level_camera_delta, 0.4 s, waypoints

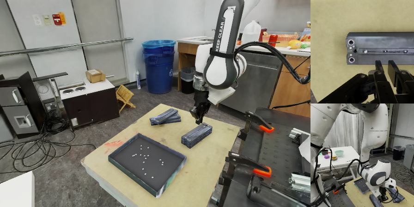R 187 432 626, -2 100 1, -76 -1 -65, 16. Camera 398, -2 47 88, 100 4 0

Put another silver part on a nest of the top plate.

R365486384498502497501
